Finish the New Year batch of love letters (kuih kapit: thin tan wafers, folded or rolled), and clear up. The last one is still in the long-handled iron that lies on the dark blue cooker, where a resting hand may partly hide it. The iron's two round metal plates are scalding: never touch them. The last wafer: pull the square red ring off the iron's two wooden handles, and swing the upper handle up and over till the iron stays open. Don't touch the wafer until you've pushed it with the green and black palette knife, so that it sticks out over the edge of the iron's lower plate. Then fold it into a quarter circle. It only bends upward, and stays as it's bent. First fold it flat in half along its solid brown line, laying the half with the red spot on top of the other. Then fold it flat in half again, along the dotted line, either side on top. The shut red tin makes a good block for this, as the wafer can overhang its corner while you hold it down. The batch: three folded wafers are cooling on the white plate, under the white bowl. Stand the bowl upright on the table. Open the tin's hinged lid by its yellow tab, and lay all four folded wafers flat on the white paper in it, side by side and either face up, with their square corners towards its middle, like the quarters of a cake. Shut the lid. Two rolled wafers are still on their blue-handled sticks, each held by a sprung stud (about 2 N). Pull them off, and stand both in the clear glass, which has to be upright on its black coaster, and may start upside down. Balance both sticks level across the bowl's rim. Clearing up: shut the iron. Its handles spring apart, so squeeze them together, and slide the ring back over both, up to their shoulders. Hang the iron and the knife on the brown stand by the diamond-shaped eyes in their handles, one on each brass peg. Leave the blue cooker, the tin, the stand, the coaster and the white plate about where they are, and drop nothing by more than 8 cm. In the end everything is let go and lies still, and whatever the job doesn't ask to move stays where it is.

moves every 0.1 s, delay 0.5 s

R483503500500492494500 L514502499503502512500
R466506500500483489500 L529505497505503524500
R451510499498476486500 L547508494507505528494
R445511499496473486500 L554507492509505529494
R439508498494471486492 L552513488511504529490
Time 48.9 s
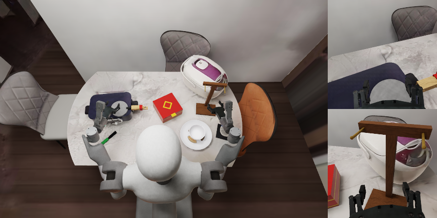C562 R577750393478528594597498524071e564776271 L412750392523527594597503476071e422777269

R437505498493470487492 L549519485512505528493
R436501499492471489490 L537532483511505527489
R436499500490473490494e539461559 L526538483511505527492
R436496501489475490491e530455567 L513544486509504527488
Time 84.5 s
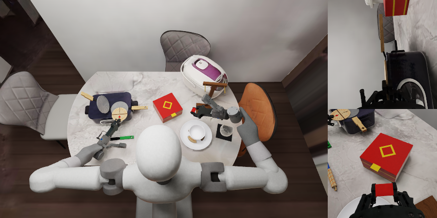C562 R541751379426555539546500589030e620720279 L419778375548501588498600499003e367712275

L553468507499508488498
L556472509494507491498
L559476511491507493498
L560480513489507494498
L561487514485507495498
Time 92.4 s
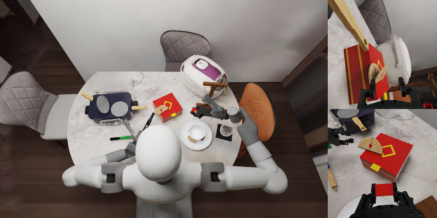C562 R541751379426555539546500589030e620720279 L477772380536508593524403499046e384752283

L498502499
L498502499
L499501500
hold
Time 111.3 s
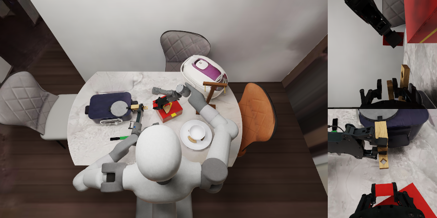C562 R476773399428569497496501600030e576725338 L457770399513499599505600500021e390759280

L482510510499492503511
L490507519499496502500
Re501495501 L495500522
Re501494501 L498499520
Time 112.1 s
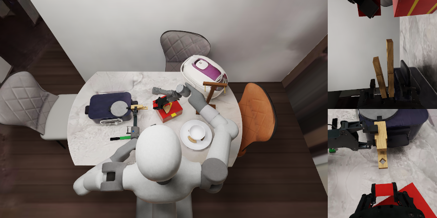C562 R477773399427569497497501600030e576725338 L445775396496500600497600499046e392761276

R488509500 L500504500500500500475
R488509500 L500503500500500500480
R492506500 L500502500499500500480
R497503500 L500502500499500500480
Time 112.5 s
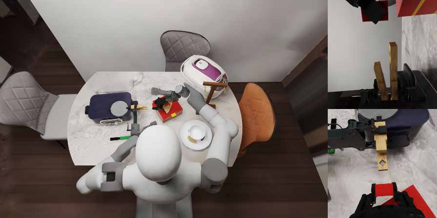C562 R474774399428569497496500600030e574725339 L445775400496500600497600500029e394763278

hold
hold
hold
hold
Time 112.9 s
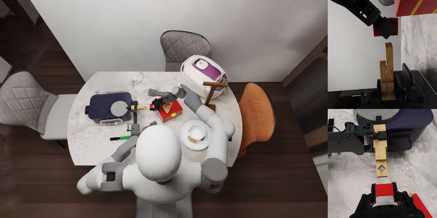C562 R470778399428569497496500600030e571726340 L445775400496500600498600500021e395764277

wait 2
R498499499
R495499498
R494499497
R493499497
R493499498
R493499498
R494499499
R493499500
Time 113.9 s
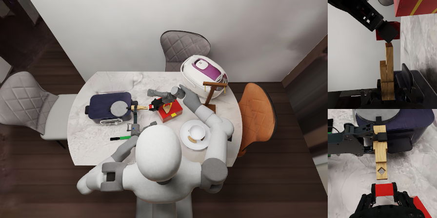C562 R468778399428569497496500600030e570726340 L445775400496500600498600500021e395763277

R493499500
R493498500
R493497500
R494496500
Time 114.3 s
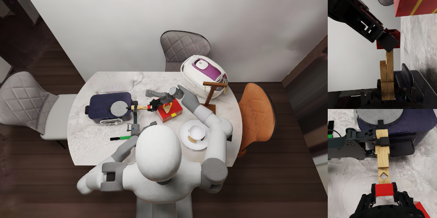C562 R466778398428569497496499600030e568726341 L445775400496500600498600500021e395763277

R494496500
R493496500
R493496500
R493496500
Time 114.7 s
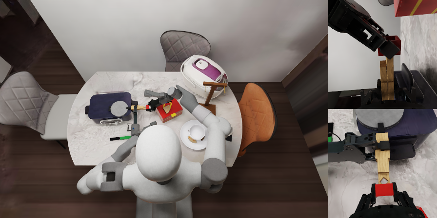C562 R464778398428569497496500600030e566727341 L445776400496500600498600500021e395763277

R492497500
R493497500
R493497500
R493497500
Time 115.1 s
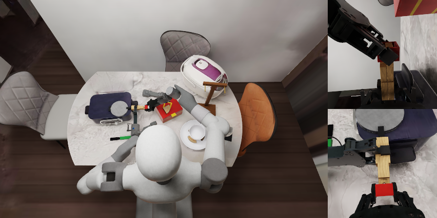C562 R461778398428569497496500600030e565726342 L445776400496500600498600500021e395763277

R493497499
R492498499
R492498500
R493498500
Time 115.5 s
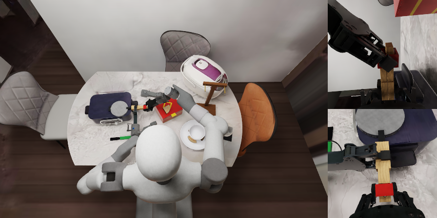C562 R459778398428569497496500600030e563726342 L445776400496500600498600500021e395763277

R493498500
R493498500
R493498500
R493498500
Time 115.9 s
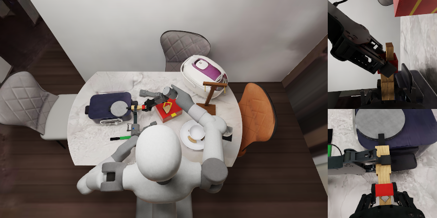C562 R456778398428569497496500600030e561726342 L445776400496500600498600500021e395763277

R493498500
R494498500
R496498500
R500500500
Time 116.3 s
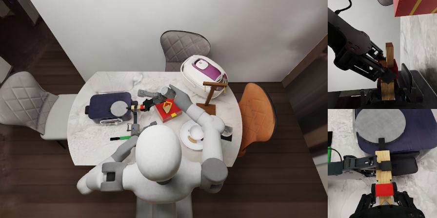C562 R453778398428569497496500600030e558726343 L445776400496500600498600500021e395763277

hold
hold
hold
hold
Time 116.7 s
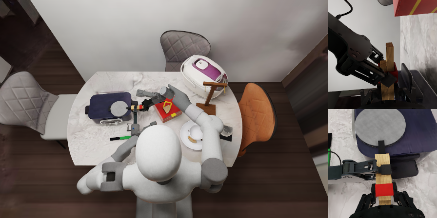C562 R452778398428569497496500600030e557726343 L445776400495500600498600499021e395763277

hold
hold
hold
hold
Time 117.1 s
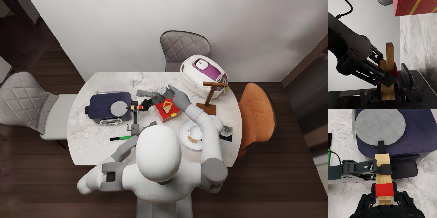C562 R452778398428569497496500600030e557726343 L445776400495500600498600499021e395763277

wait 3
R499500500500500500518
R499500500500500500518
R500500500500500500514
hold
R511489501 L500495500500500497490
R523478502 L499490500501500494490
R527472504502505503500 L497479500501500489490
R524472503504509507500 L495471500501499485490
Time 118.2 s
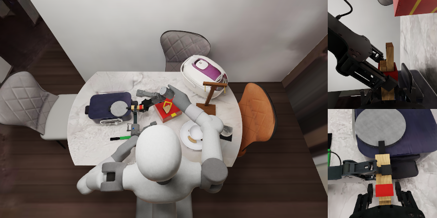C562 R452778398428569497496500600044e557726343 L445776400495500600498600499021e395763277

R522474494506515515500 L493463500501499481490e503503490
R521475488508521520500 L490457500502499479490
R523476477509522522500 L493459500500502485490
R522473470509522522500 L496463500498504492490
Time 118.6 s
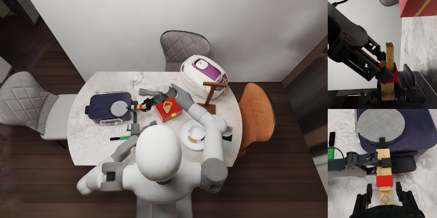C562 R457773398427569498497499600046e563726342 L445773400496500600504600500021e395764276

R522471465508522522500e533543436 L507459503493511489490
R521470462508522522500e523538436 L516452505489516483490
R522470462508522522500 L524441506490516481490
R522470462508522522500 L528439507490515480490
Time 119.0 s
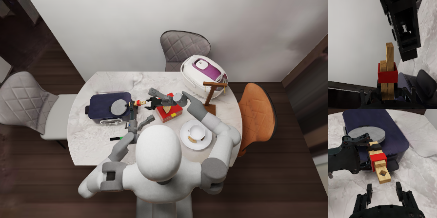C562 R467759395416546529527489596046e585737327 L444759400498504600532595497021e394763274

R518475467507519519500 L530442505489515479490
R514481472505516517500 L527448504489514479490
R507491484502509509500 L521463500489514479490
R500501493499502503500 L516475496488514478490
